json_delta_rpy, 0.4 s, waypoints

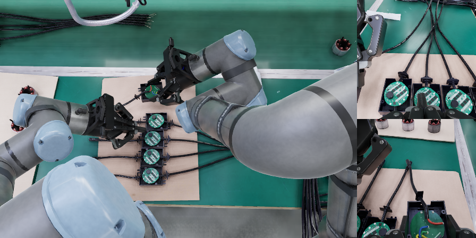R 489 99 70, -10 76 -65, 99 13 0, 53. L 369 125 75, 7 -76 -64, -100 -9 0, 0. Camera 78 -7 973, 34 3 -94, 2 -100 -2

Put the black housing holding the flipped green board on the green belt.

{"right": {"position": {"x": 0.0, "y": 0.0, "z": 2.2}, "rotation": {"roll": 0.0, "pitch": -0.2, "yaw": 0.0}, "grip": 0.15}, "left": {"position": {"x": -0.1, "y": 0.1, "z": -0.2}}}
